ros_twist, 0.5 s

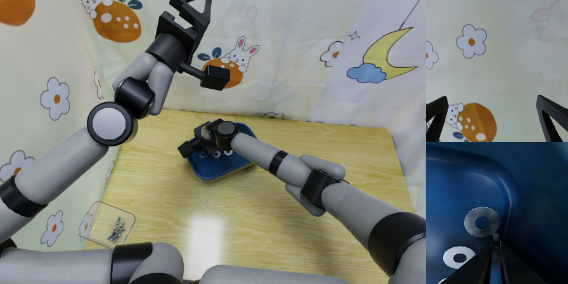R 498 138 17, 14 9 -99, 78 61 17, 8. L 454 143 547, 92 -39 8, 23 34 -91, 89. Camera 9 79 830, 53 4 -84, 8 -100 0

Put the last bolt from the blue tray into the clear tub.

right_twist: {linear: {x: -0.001, y: 0.005, z: -0.001}, angular: {x: 0.00, y: 0.02, z: 0.01}}
right_gripper: {position: 0.000}
left_twist: {linear: {x: 0.000, y: 0.000, z: 0.000}, angular: {x: 0.00, y: 0.00, z: 0.00}}
left_gripper: {position: 0.089}
